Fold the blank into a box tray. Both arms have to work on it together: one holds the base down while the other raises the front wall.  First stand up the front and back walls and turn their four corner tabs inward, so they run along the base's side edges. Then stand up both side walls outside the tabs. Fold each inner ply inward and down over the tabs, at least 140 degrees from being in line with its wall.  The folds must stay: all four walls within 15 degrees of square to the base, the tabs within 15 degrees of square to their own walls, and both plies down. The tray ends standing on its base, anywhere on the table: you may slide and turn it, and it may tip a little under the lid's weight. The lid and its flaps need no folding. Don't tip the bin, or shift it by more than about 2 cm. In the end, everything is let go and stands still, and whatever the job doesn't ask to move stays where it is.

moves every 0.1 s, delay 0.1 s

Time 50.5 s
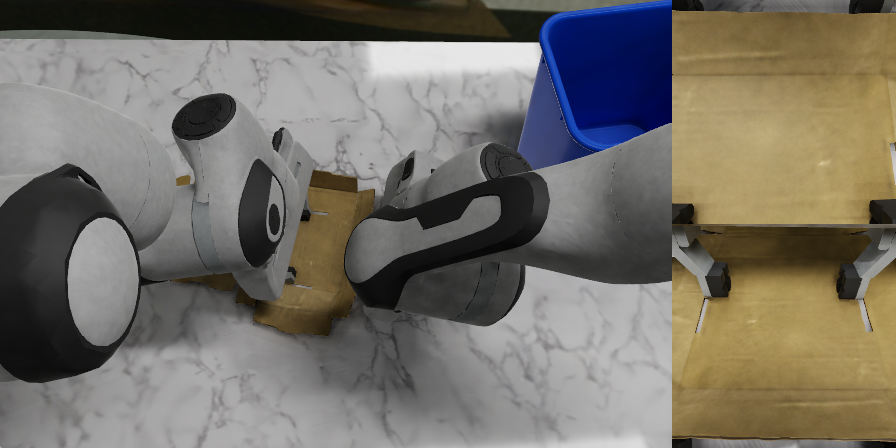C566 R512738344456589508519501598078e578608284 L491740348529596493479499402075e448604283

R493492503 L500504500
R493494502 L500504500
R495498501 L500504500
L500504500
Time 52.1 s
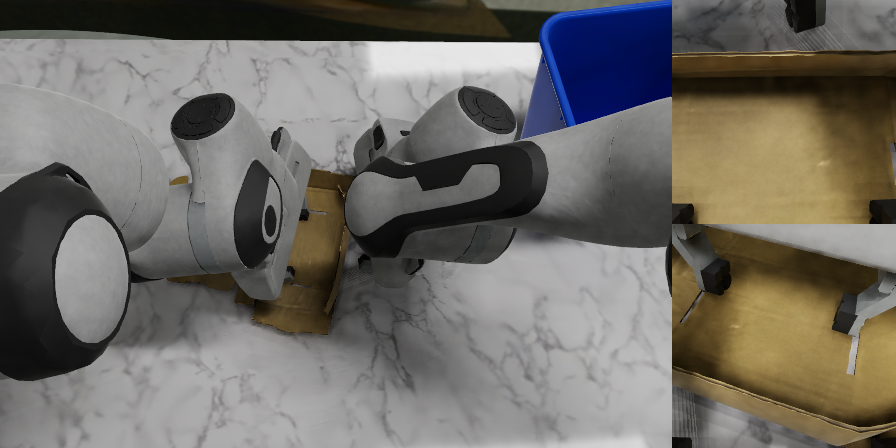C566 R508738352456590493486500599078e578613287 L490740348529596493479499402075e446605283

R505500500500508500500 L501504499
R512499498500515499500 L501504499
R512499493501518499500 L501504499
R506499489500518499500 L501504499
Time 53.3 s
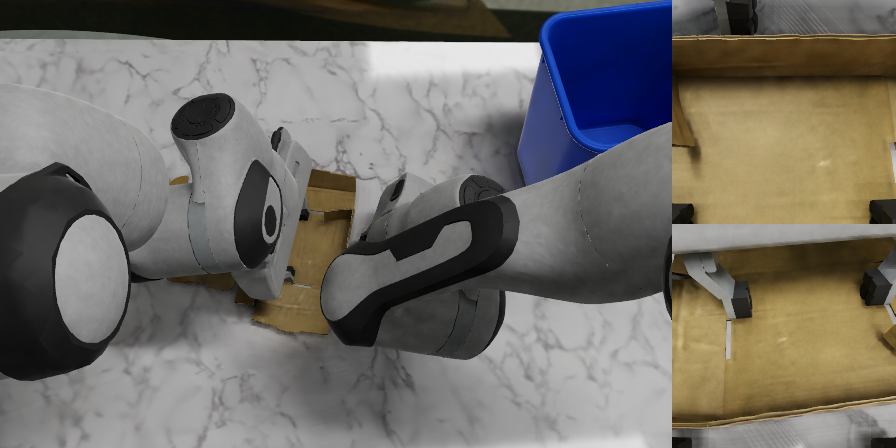C566 R507738338457589514534501594078e573607284 L490740348529596493479499402075e446605283

R494500506501516499500 L501504499
R497500507501512499500 L501504499
R501500506500506499500 L501504499
R501500502 L501504499
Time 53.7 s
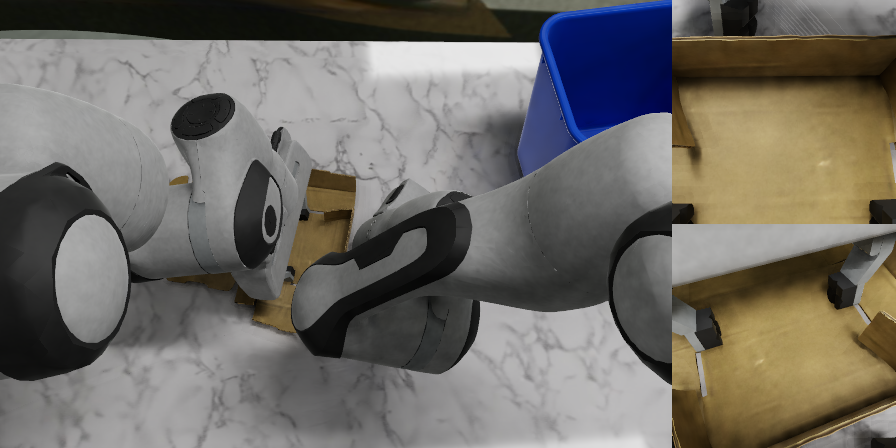C566 R505738340462590523552500585078e566607284 L490740348529596493479499402075e446605283

R500492500 L501504499
R500486500500498500500 L501504499
R500484498 L501504499e494504503
R501491498 L501504499e494504503
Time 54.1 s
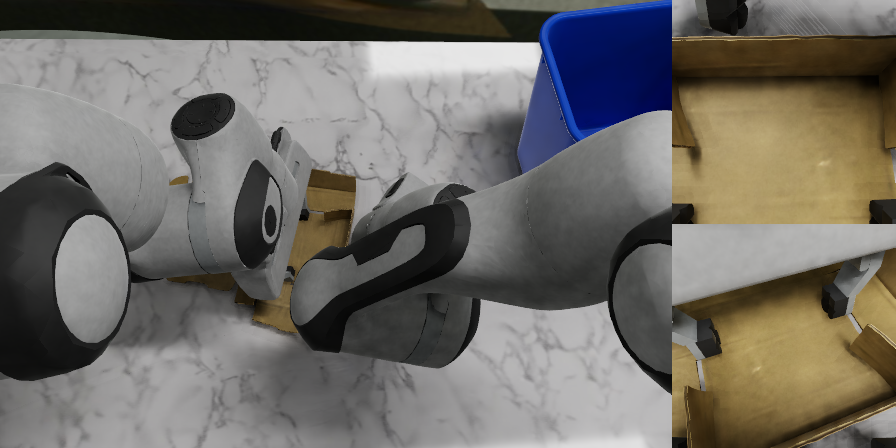C566 R505735341462590522551500586078e565605283 L490740348528596493479499402075e446605283

R501495498 L501504499
R499494499500499500500 L501504499
R500491499 L501504499
R501491499500498500500 L501504499
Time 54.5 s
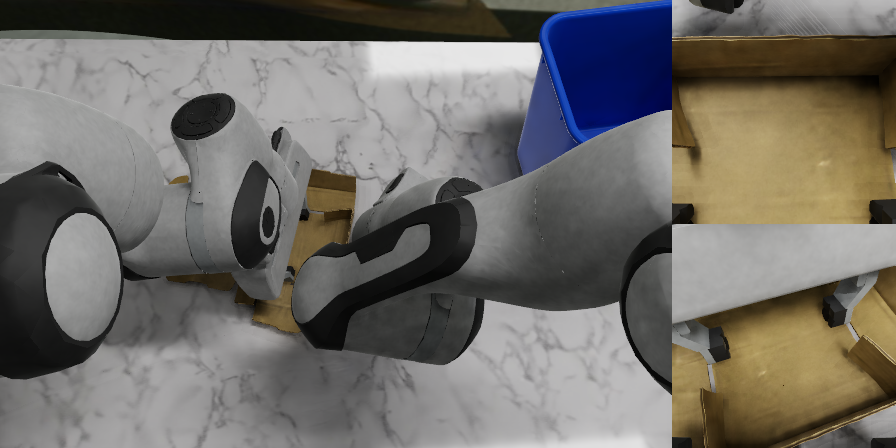C566 R505732340462590522550500587078e566603281 L490740348529596493479499402075e445605283

R501492498 L501504499
R500492499 L501504499
R500495499 L501504499
R500498499 L501504499
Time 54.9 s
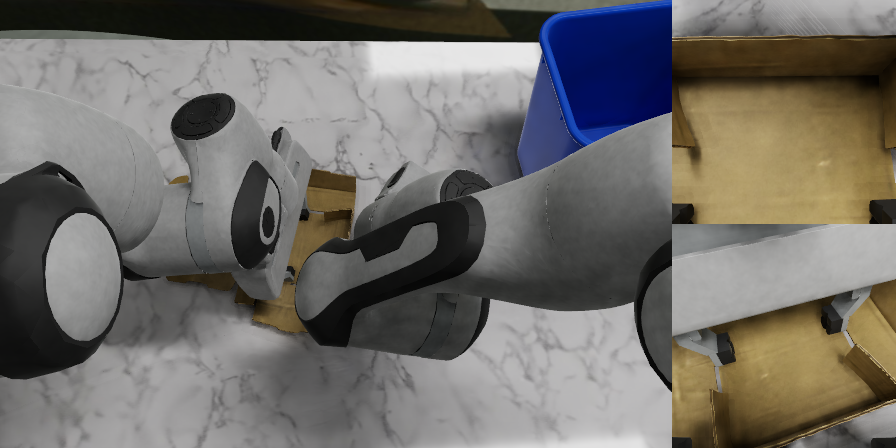C566 R505729340461590521549500587078e567600279 L490740348529596493479499402075e445605283

L501504499
L501504499
L501504499
L501504499
L501504499
L501504499
R495500504500493500460 L501504499
R490500510500487500460 L501504499
R489500515499486500473 L501504499
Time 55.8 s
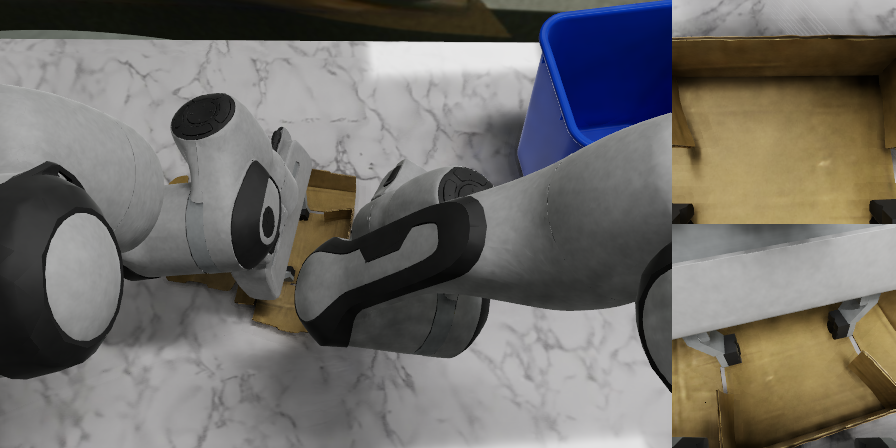C566 R503729341460590519543500590053e567600279 L490740348529596493479499402075e445605283

R491500515500486500494 L501504499
R490501512500486500511 L501504499
R489500513500486500500 L501504499
R494500509499492500500 L501504499
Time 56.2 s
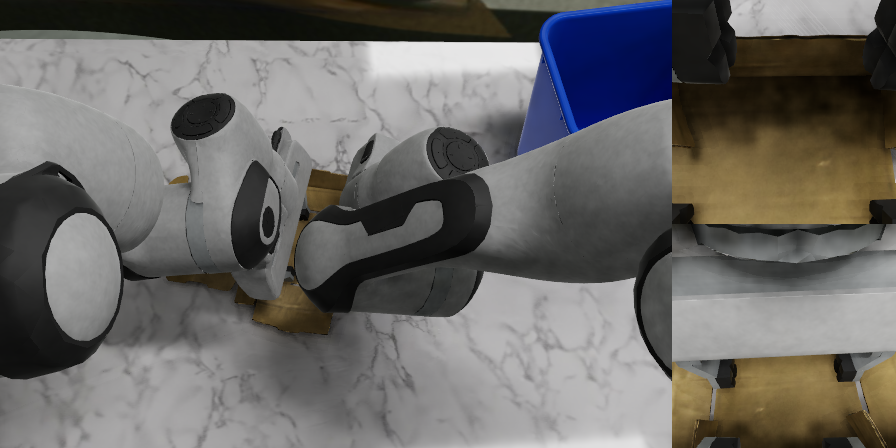C566 R499729346457590511523500597036e568603281 L490740348529596493479499402075e445605283

R499500504 L501504499
R501510499 L501504499
R500517500 L501504499
R500520502 L501504499
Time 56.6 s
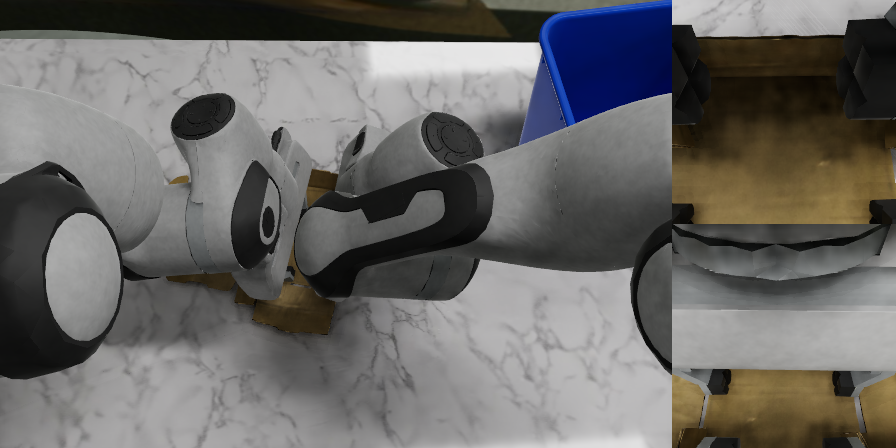C566 R498731347457590508519501598036e568605283 L490740348529596493479499402075e445605283

R500512502 L501504499
R501505505 L501504499
R501504506 L501504499
R501507507 L501504499
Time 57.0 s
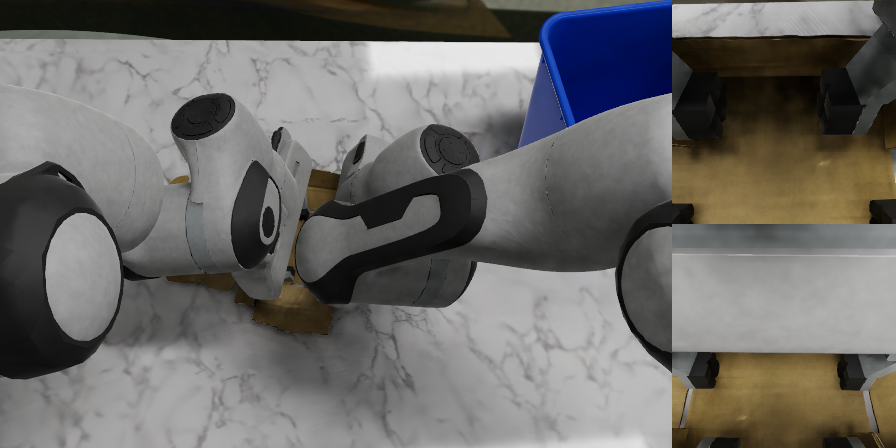C566 R498735348457590508519501598036e568609286 L490740348529596493479499402075e445605283

R500508506 L501504499
R500504504 L501504499
R501501505 L501504499
R501500506 L501504499
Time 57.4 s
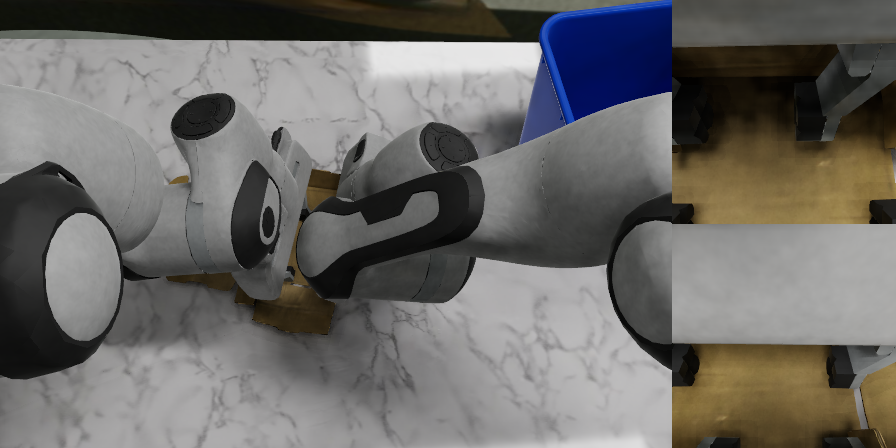C566 R499737350457590508519501598036e568611287 L490740348529596493479499402075e445605283

R502500507 L501504499
R501500504 L501504499
R500501501 L501504499
L501504499
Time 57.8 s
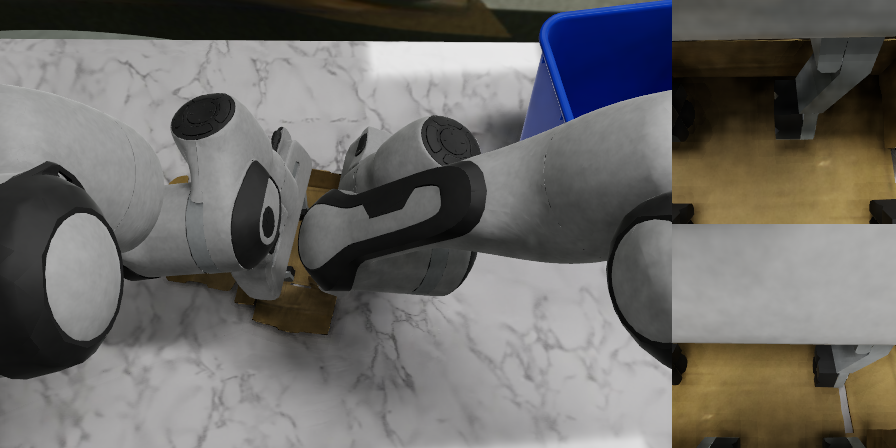C566 R499737352457590508519501598036e568611287 L490740348529596493479499402075e445605283

L501504499
L501504499
L501504499
L501504499
L501504499
L501504499
L501504499
L501504499
L501504499
R498500494 L495493500500499500500
R497501488 L489482501500498500500
R497502487 L474479502501498502500
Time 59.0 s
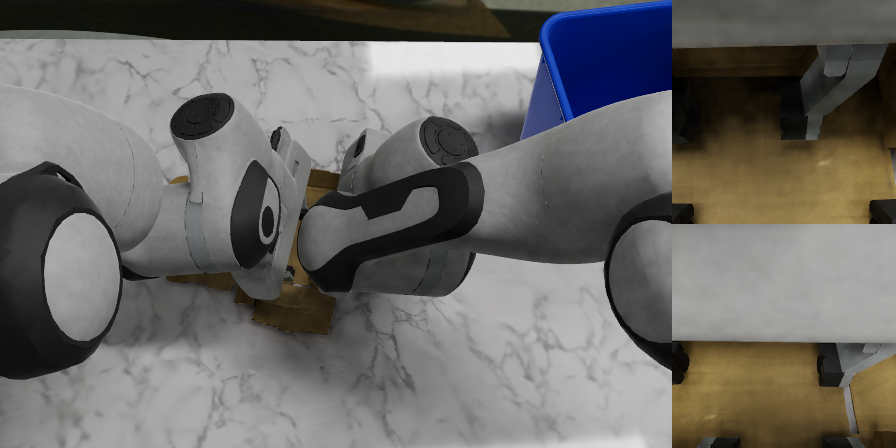C566 R499738351457590507519501598036e568611287 L489739349529596494480500402075e445604282

R498502491 L466483502500499504500
R499501496 L475495501500500503500
R499502498 L476499501500500504460
R499503499 L471499502501500505460
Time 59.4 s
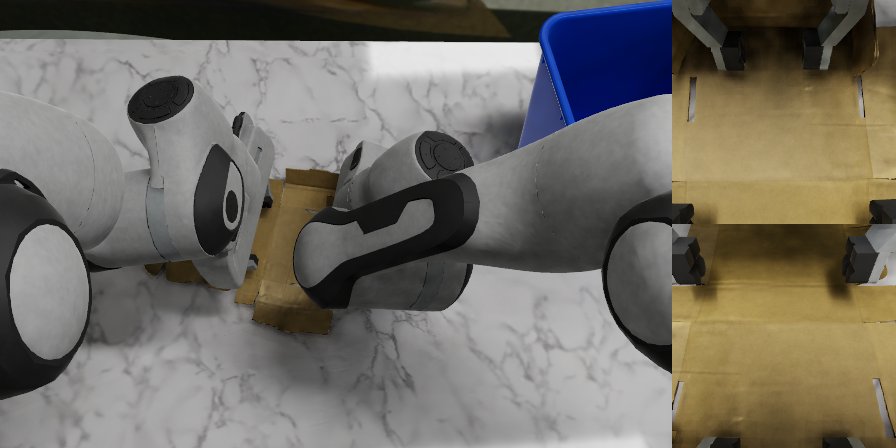C566 R498739348457590507518501598036e567611287 L478734350525597495481500402069e442600278

R500503499 L464498503501500506460
R500503500 L465499502501500506460
R500503500 L466499502501500506481
R500504500 L466499503501500506500
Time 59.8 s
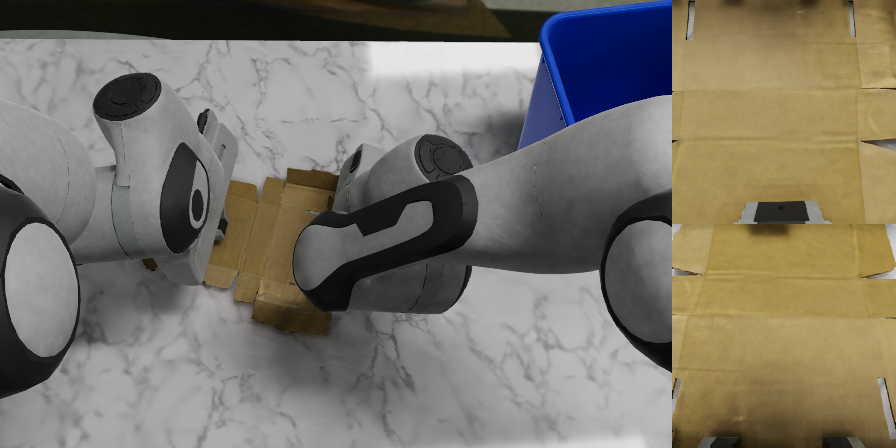C566 R498740347457590508519501598036e567612288 L464734352518598497482500402000e441599276

R500503500 L466498503500500506500
R500503500 L466499503500500506500
R500503500 L466498503501500506500
R500503500 L470501502501501506500
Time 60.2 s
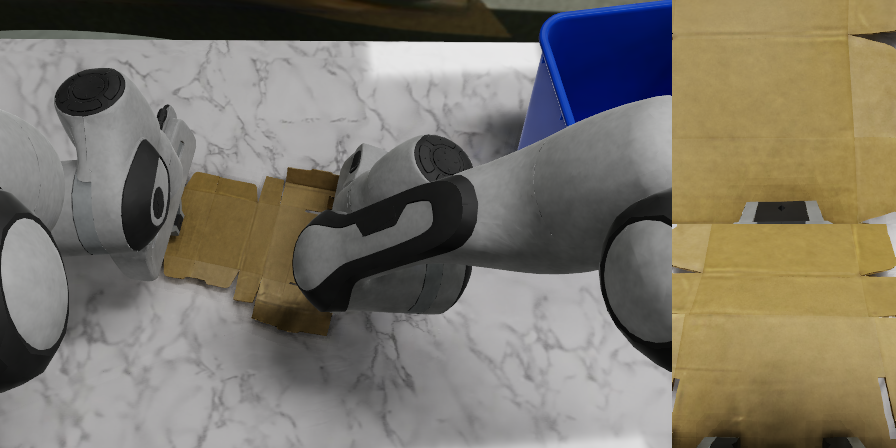C566 R498740347457590508519501598036e567612288 L450734353510599498482500402000e439599276

R500503500 L476502502500501505500
R500503500 L480503502500500504500e492504501
R500503500 L489502502e492503500
R500503500 L493506500
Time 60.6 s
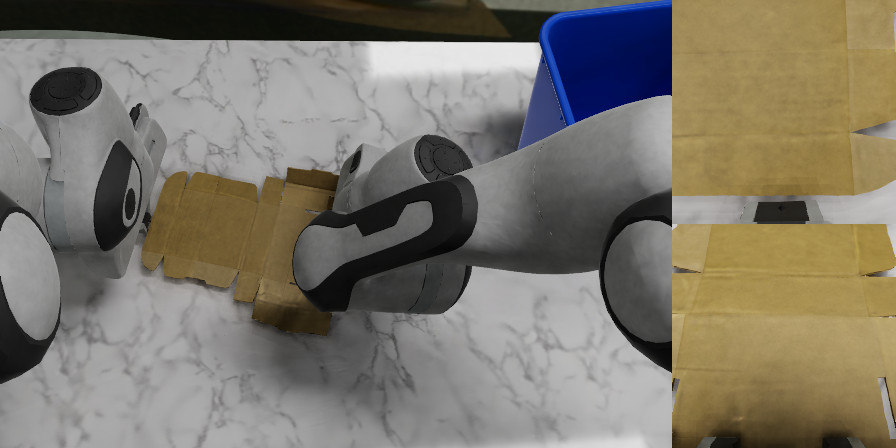C566 R498740347457590508519501598036e567612288 L440735354504600499481500402000e438599276

R500503500 L497509501
R500503500 L497510501
R500503500 L496509501
R500503500 L497503501
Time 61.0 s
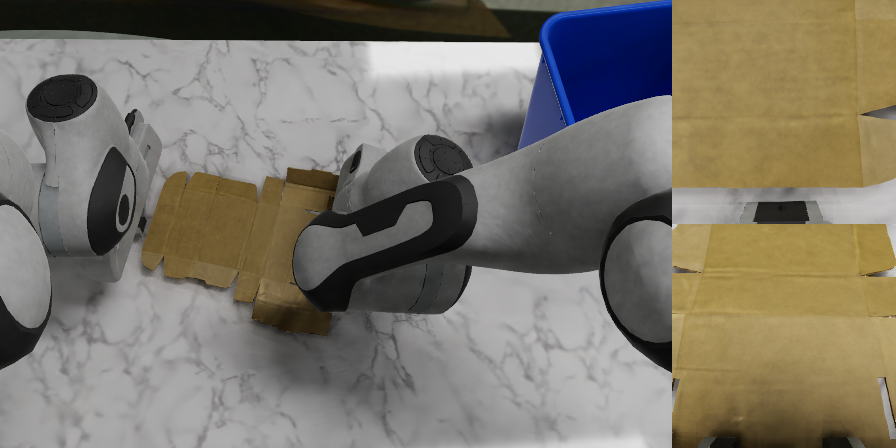C566 R498740347457590508519501598036e567612288 L438738354504600499481499402000e436602278

R500503500 L499503501
R500503500 L500505500
R500503500 L500505499
R500503500 L500505500
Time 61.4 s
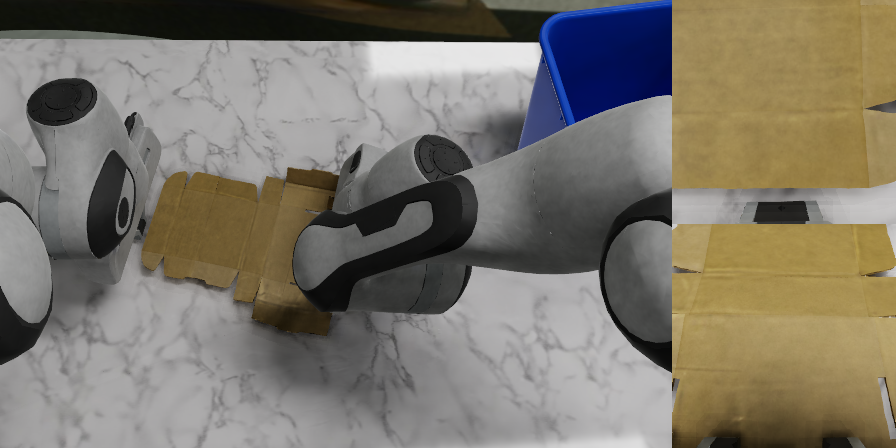C566 R498740347457590508519501598036e567612288 L438740354504600499481499402000e436603279

R500503500 L500505501
R500503500 L500504501
R500503500 L500502501
R500503500
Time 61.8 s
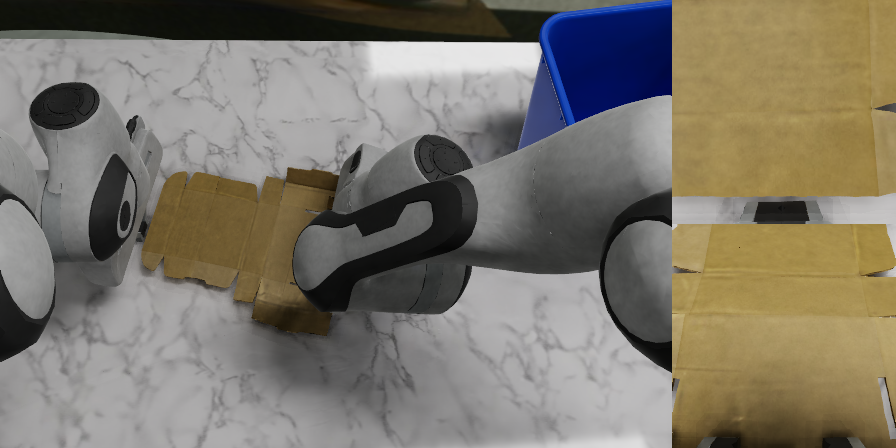C566 R498740347457590508519501598036e567612288 L438741354504600499481499402000e436604279

R500503500
R500503500
R500503500
R500503500
R500503500
R500505500 L499499500
R500506500 L499496501
R500506500 L500497500
R500506500 L501498499
R500506500 L505500498
R500506500 L508500498
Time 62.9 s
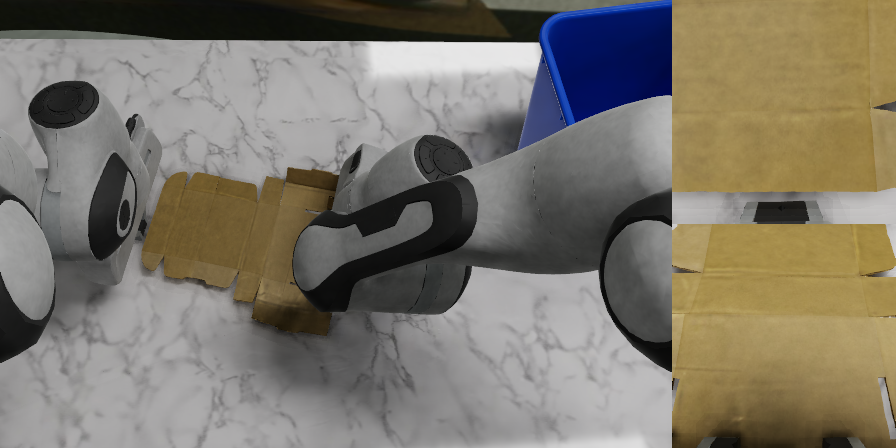C566 R498740347457590508519500598036e567612288 L438741355504600499481500402000e436603279

R500506500 L512499498
R500506500 L513499497
R500506500 L514499496
R500506500 L514499496
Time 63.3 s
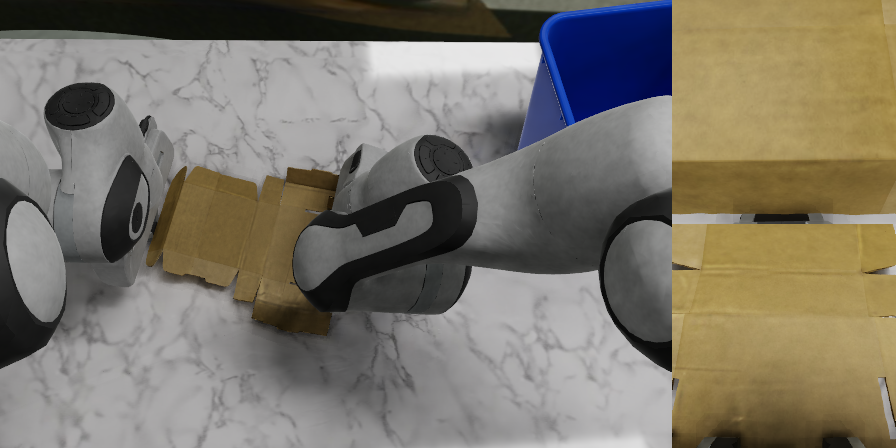C566 R498740347457590508519500598036e567612288 L443741354504600499481499402000e438603279

R500506500 L512498496
R500506500 L513498497
R500506500 L513498497
R500506500 L513499497
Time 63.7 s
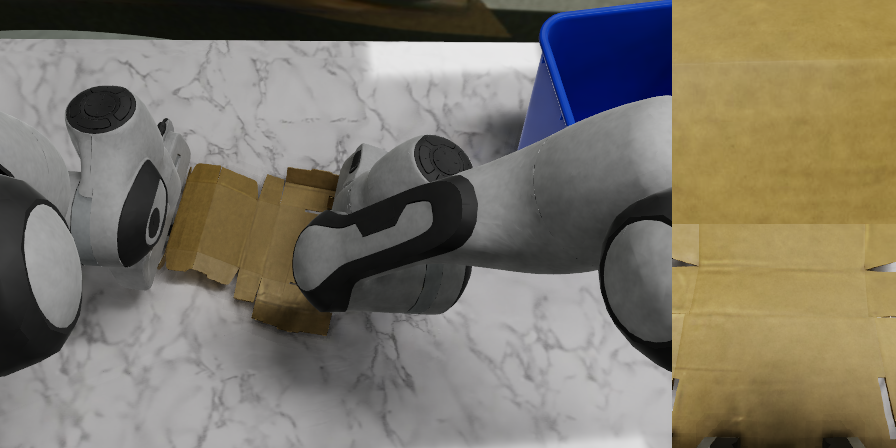C566 R498740348457590508519500598036e567612288 L448741353504600499481499402000e440602279

R500506500 L513499496
R500506500 L513499496
R500506500 L513499496
R500506499 L513499497
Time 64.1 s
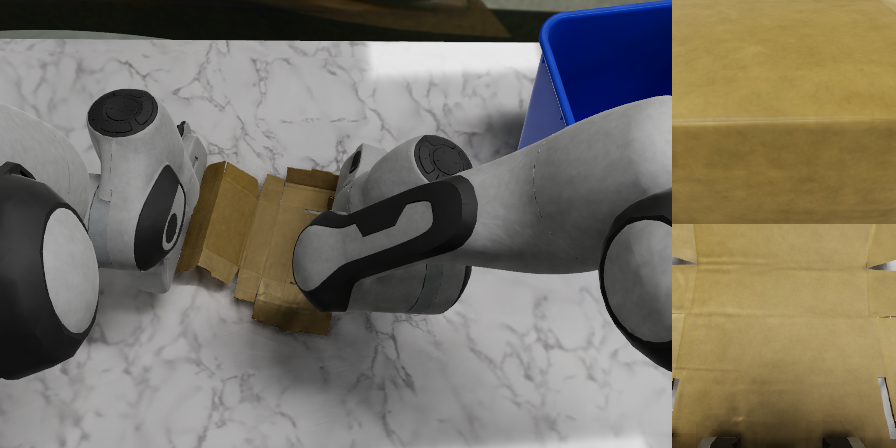C566 R498740348457590508519500598036e567612288 L454741352504600499481499402000e442602280

R500506499 L511498497
R500506499 L510498497
R500506499 L510499497
R500506499 L505500498
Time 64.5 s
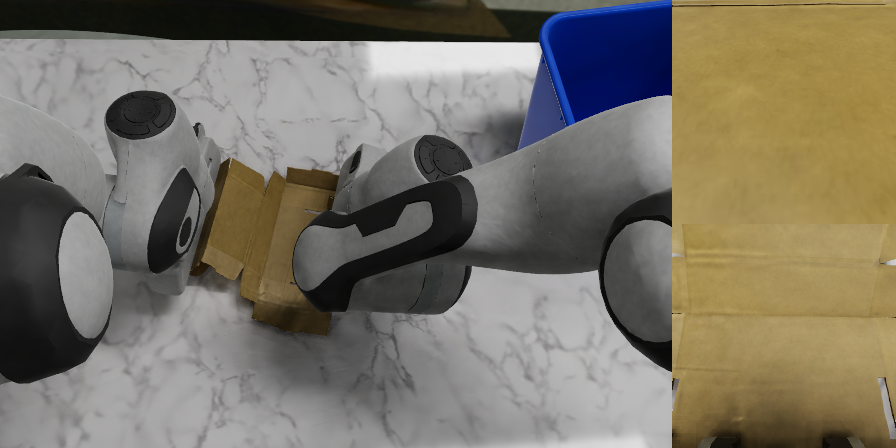C566 R498740348457590508519500598036e567612288 L458741351504600499481499402000e444601280

R500506499 L504499498
R500506499 L505499498
R500506499 L508499497
R500506499 L508499497
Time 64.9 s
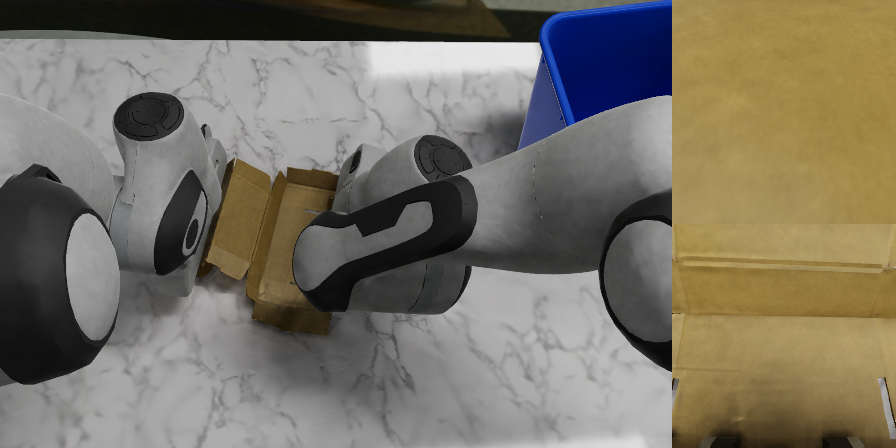C566 R498740348457590508519500598036e567612288 L460741351504600499481499402000e445601280

R500506499 L504499498
R500506499
R500506499
R500506499
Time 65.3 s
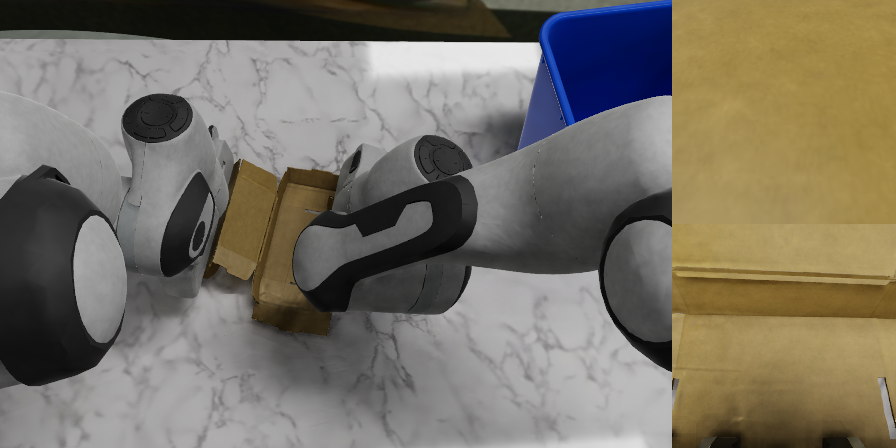C566 R498740348457590508519500598036e567612288 L462741350504600499481499402000e446601280

R500506499
R500506499
R500506499
R500506499
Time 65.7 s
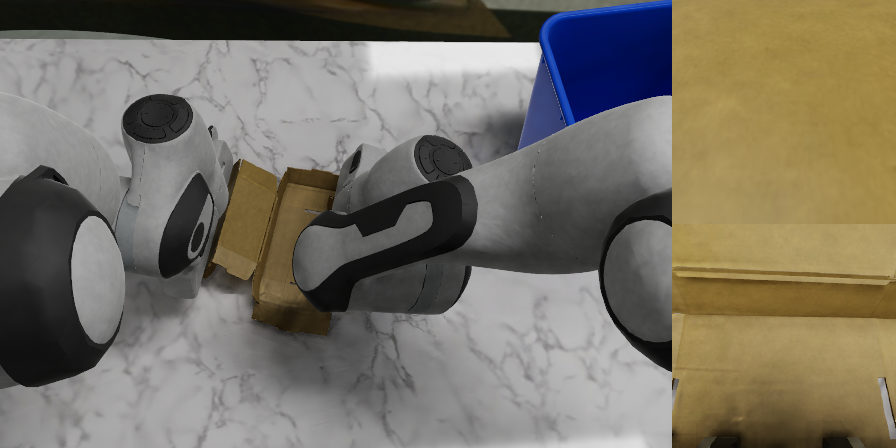C566 R498740348457590508519500598036e567612288 L462741350504600499481499402000e446601279

R500506499
R500506499
R500506499 L493489495
R500506499 L486478490
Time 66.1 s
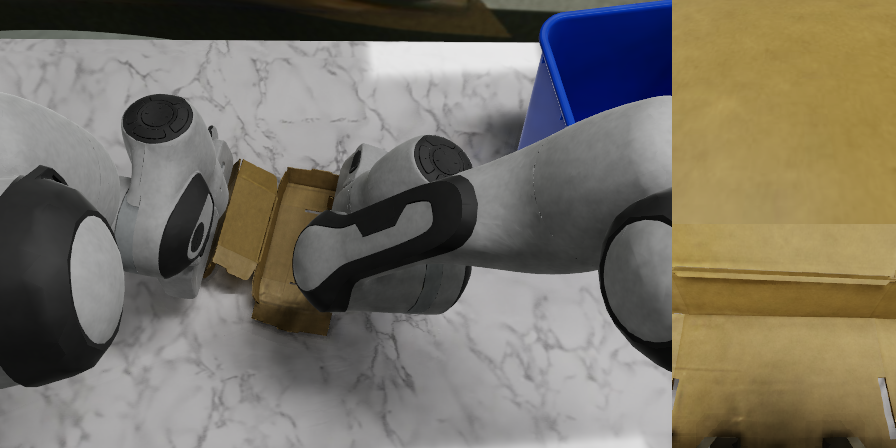C566 R498740348457590508519500598036e567612288 L461740350504600499481500402000e446600278

R500506499 L487468484500500498500
R500506499 L496467481499500496500
R500506499 L503469480499500495500
R500506499 L502481488
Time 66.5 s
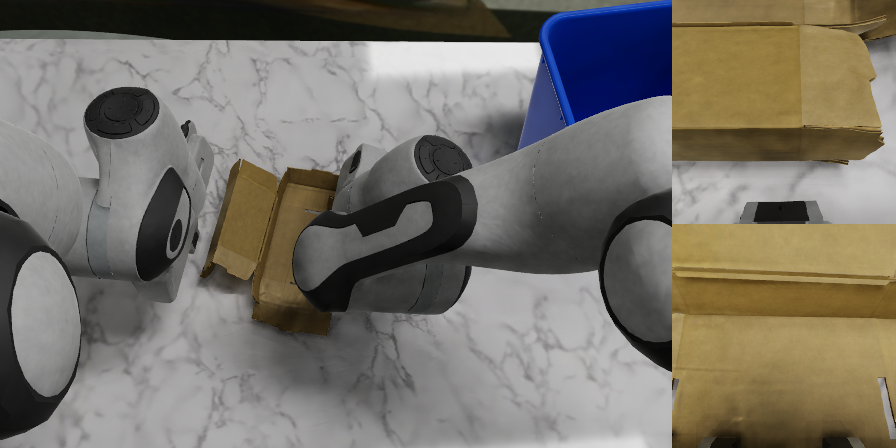C566 R498740348457590508519500598036e567612288 L458728344507600499482500402000e444592269

R500506499 L508485487499500497500
R500506499 L518487483498500495500
R500506499 L521482479499500495500
R500506499 L522490482499500496500
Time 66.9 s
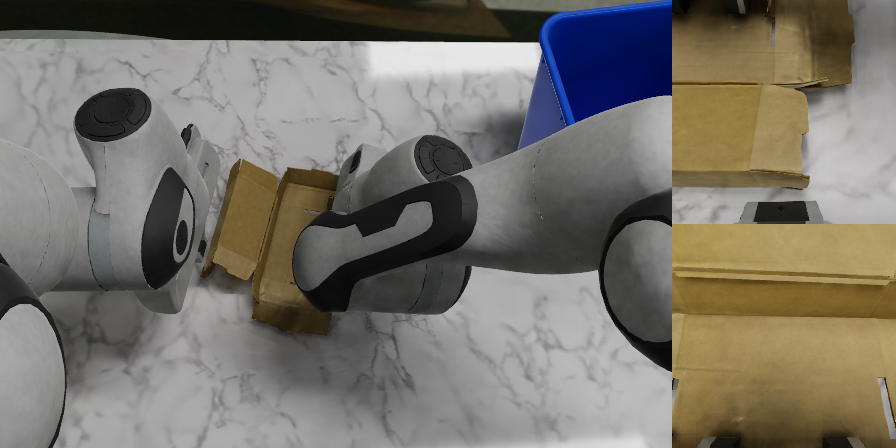C566 R498740348457590508519500598036e567612288 L462721338512599498482500402000e445587262

R500506499 L529505485499500495500
R500506499 L531511488499500495500
R500506499 L517520494
R500506499 L505529498
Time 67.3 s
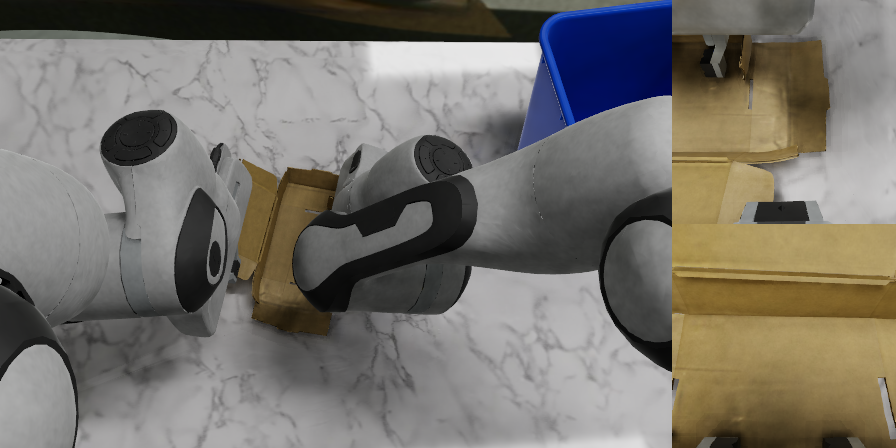C566 R498740348457590508519500598036e567612288 L473722331517598496482500402000e447586261

R500506499 L500536501
R500506499 L500532502
R500506499 L503520503
R500506499 L506515502
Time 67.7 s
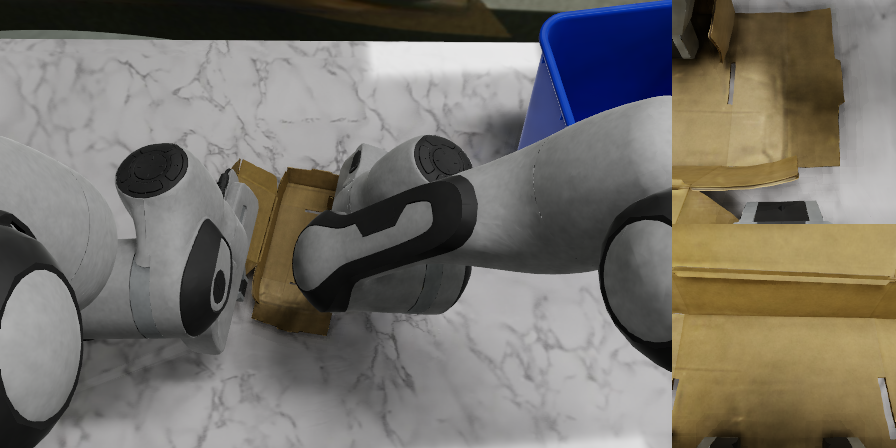C566 R498740348457590508519500598036e567612288 L473735330518598496482500402000e444592269

R500506499 L511509501500498497500
R500506499 L513504501499496494500
R500506499 L514501502499492492500
R500506499 L514502502499488491500
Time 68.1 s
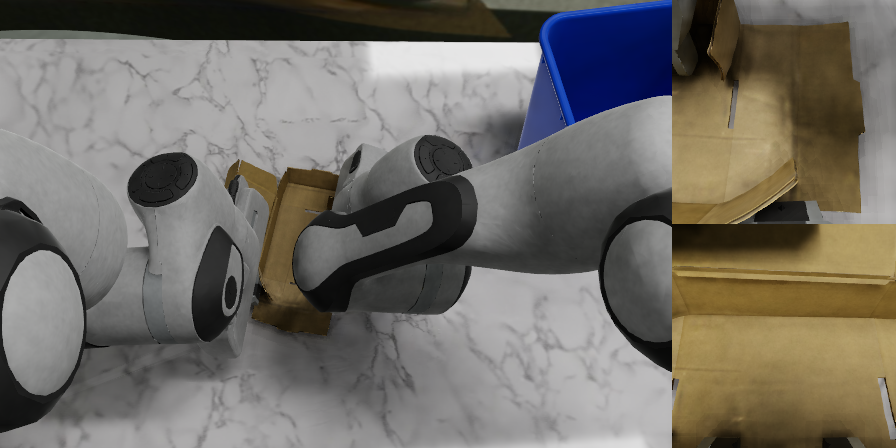C566 R498740348457590508519500598036e567612288 L478737331523597497487500401000e443595273

R500506499 L513503503500487494500
R500506499 L510503504500488497500
R500506499 L505501503500493500500
R500506499 L503501502
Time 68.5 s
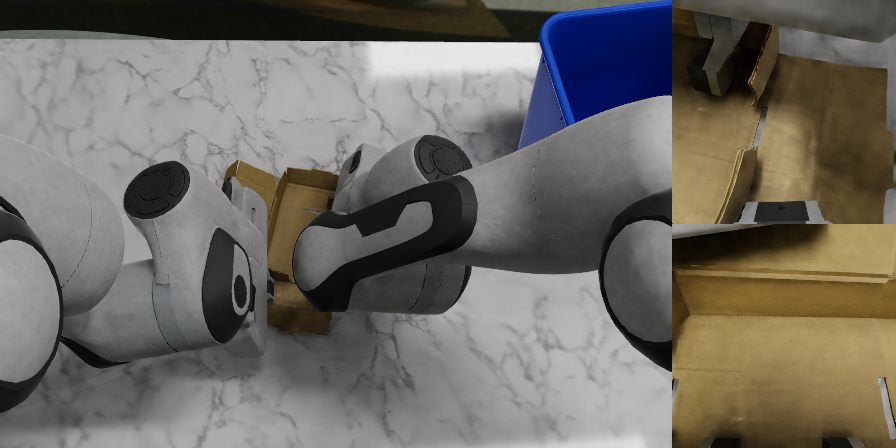C566 R498740348457590508519500598036e567612288 L482738332530596501503500400000e440597274

R500506499 L498487501500502500500
R500506499 L497473500500504500500
R500506499 L498469511499506501500
R500506499 L499476522499506502500
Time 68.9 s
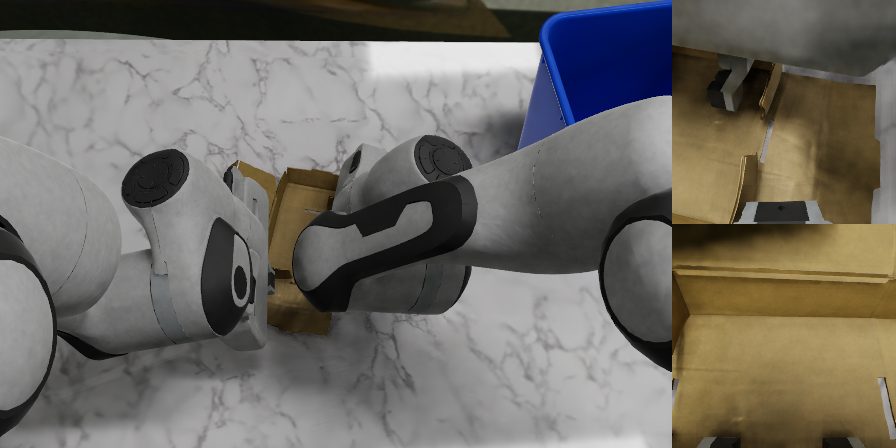C566 R498740348457590508519500598036e567612288 L482731333529596500500500400000e441594271

R500506499 L504490534499506501500
R500506499 L503497536500505502500
R500506499 L503500537500505503500
R500506499 L504498537499505503500
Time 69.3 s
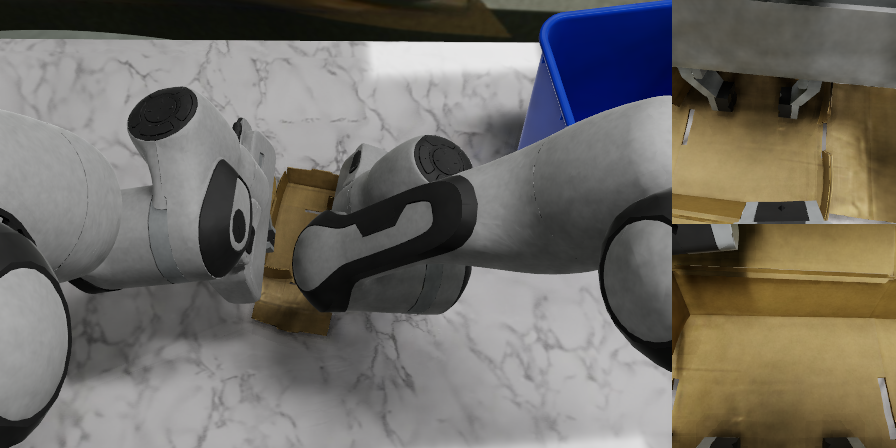C566 R498740348457590508519500598036e567612288 L483726345526596499492501400000e443593271

R500506499 L503496537499505503500
R500506499 L502497537500505503500
R500506499 L498500536500504503500
R500506499 L495501536499503504500
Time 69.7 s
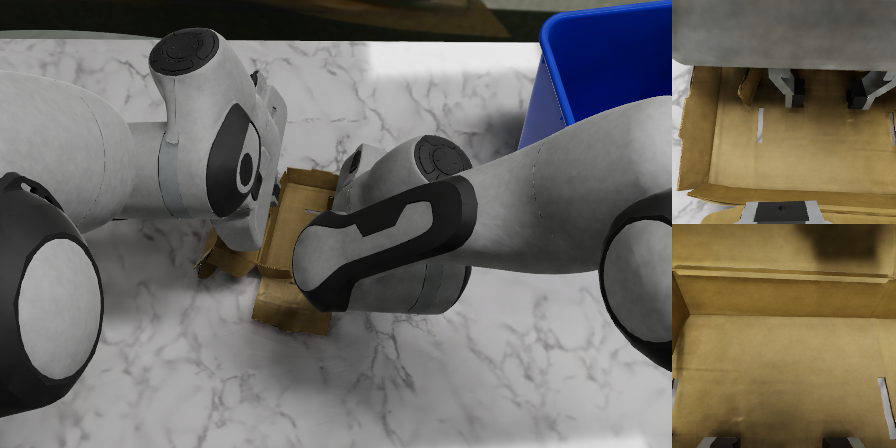C566 R498740348457590508519500598036e567612288 L484724360522598497485501401000e445599277

R500506499 L492501531499503504500
R500506499 L495514519500502503500
R500506499 L497527509
R500506499 L498532503
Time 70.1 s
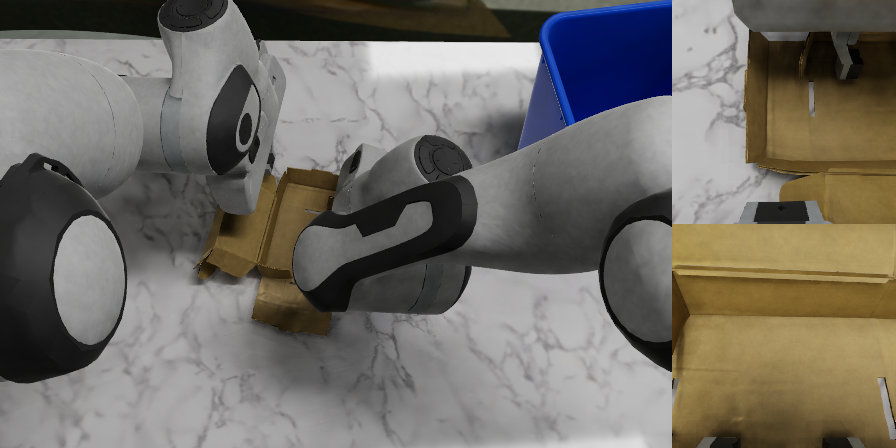C566 R498740348457590508519500598036e567612288 L481727370518598496481500402000e446605282

R500506499 L499527504
R500506499 L504515501
R500506499 L508511500500500499500
R500506499 L512507498499502496500
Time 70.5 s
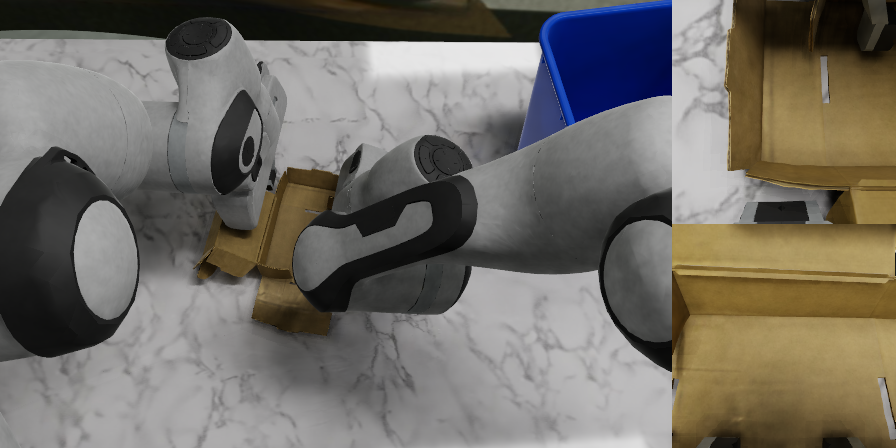C566 R498740348457590508519500598036e567612288 L482737370518598497481500402000e446611287

R500506499 L513504497498505494500
R500506499 L513502496498509492500
R500506499 L512502495498512492500
R500506499 L509503494498512495500
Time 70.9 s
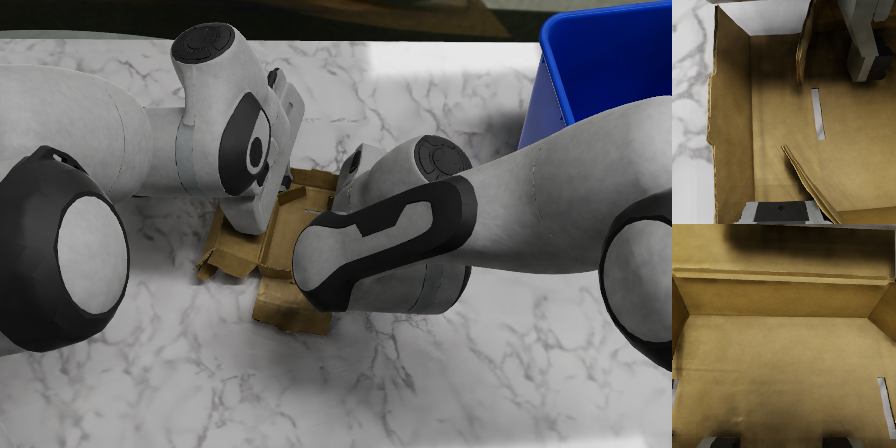C566 R498740348457590508519500598036e567612288 L487738369525597493472500404000e444613288

R500506499 L506502494498512498500
R500506499 L504501496499507500500e494504501
R501506499 L502502497e494504501
R501506499 L498494500500497500500
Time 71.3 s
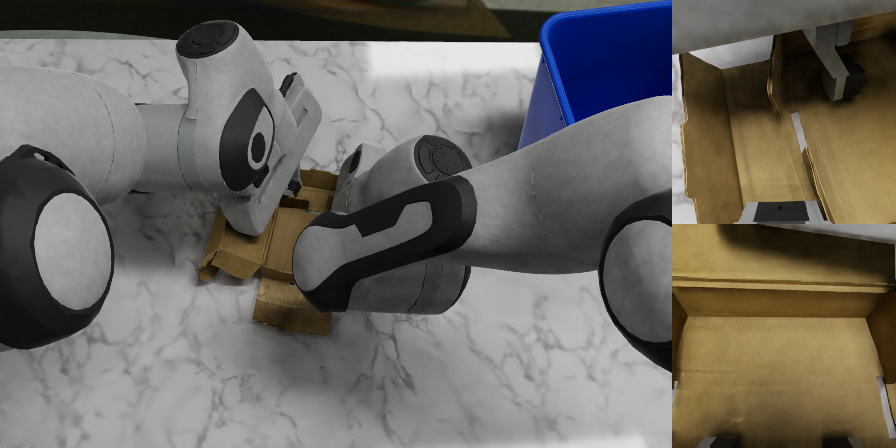C566 R497740348457590508519500598036e567612288 L489738367527596488460500408000e441614288

R501506499 L497485501500495500500
R501506499 L499478500499495500500
R501506499 L499477500499495500500
R501506499 L502488499500494499540
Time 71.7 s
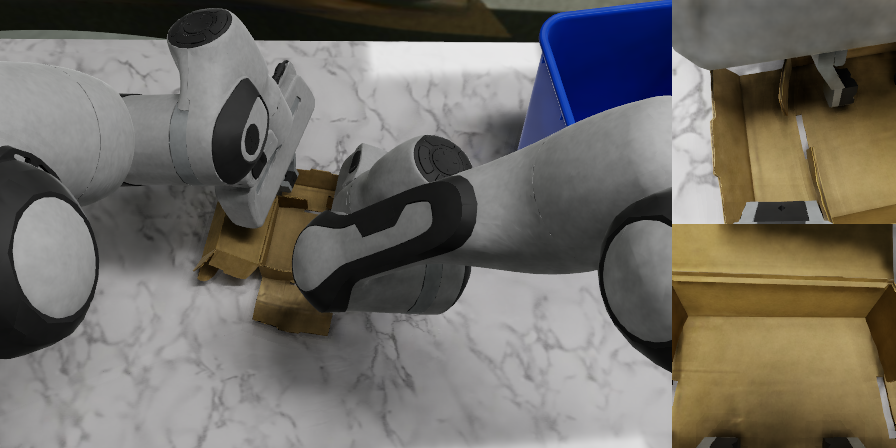C566 R497740348457590508519500598036e567612288 L488731368527596490466500406000e440611286

R501506499 L505497498502493499540
R501506499 L508502496503494499540
R501506499 L507500497502494499540
R501506499 L507497498502494499534
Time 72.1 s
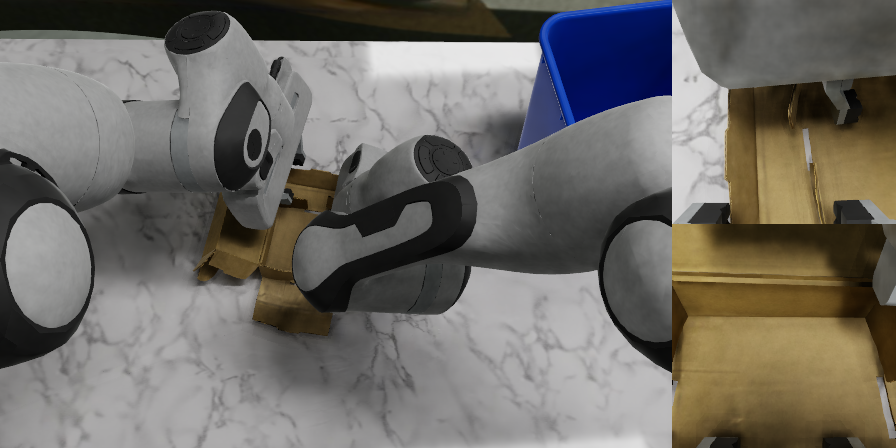C566 R497740348457590508519500598036e567612288 L490729367529596495475503403050e441608284

R501506499 L507498498502494499522
R501506499 L504509498501496500500
R501506499 L501517499
R501506499 L496521502
